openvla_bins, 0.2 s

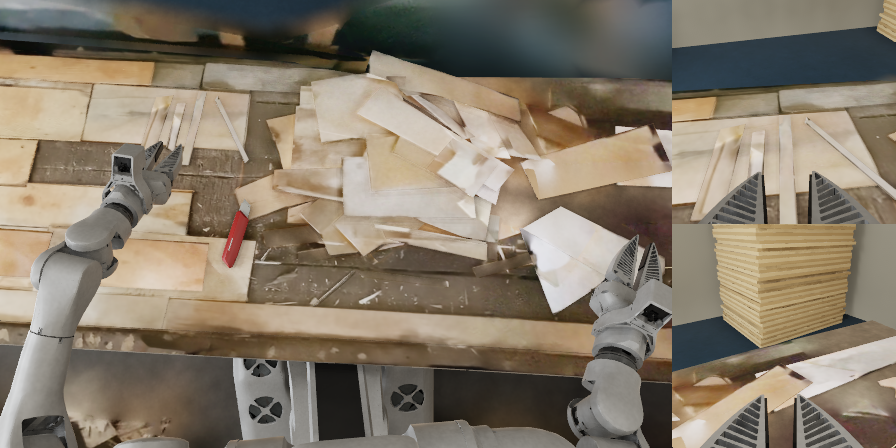R 533 41 947, 47 -67 58, 86 48 -15, 20. L -352 -157 1142, 12 -59 80, 99 15 -4, 33. Camera 1151, 1 -31 -95

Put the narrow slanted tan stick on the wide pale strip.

128 128 128 128 128 128 43 126 135 107 129 127 128 82
